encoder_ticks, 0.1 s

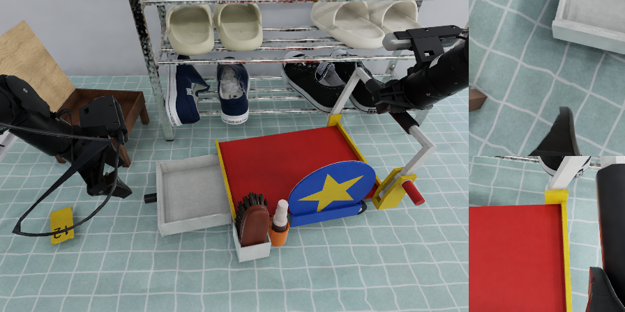R joints 4 98 -82 5 43 -7, 451 -242 203, 56 10 -82, 17 -98 0, 26. L joints 6 101 -70 -27 57 89, 372 262 105, 19 -35 -92, -93 -37 -5, 68. Camera 6 48 538, 69 0 -72, -1 -100 -1
2097,3165,1119,2107,2543,1965,26,2113,3194,1248,1737,2701,3066,68

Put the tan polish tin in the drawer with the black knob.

2098,3165,1117,2116,2545,1960,25,2146,3173,1243,1711,2661,2970,82
